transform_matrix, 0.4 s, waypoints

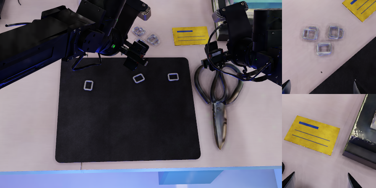R 461 -242 49, 65 26 -72, 37 -93 -1, 58. L 460 -26 57, 45 -39 -80, -64 -76 1, 69. Camera 4 -7 703, 46 -7 -89, -4 -100 5
right matrix: 0.670 0.366 0.646 0.461 0.258 -0.931 0.259 -0.242 0.696 -0.007 -0.718 0.049; gripper: 0.058
left matrix: 0.617 -0.644 0.452 0.460 -0.515 -0.765 -0.388 -0.026 0.595 0.007 -0.803 0.057; gripper: 0.069

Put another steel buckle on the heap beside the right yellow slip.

right matrix: 0.649 0.374 0.662 0.450 0.257 -0.927 0.272 -0.244 0.716 -0.007 -0.698 0.065; gripper: 0.070
left matrix: 0.607 -0.645 0.464 0.450 -0.509 -0.764 -0.395 -0.015 0.610 0.004 -0.793 0.069; gripper: 0.070
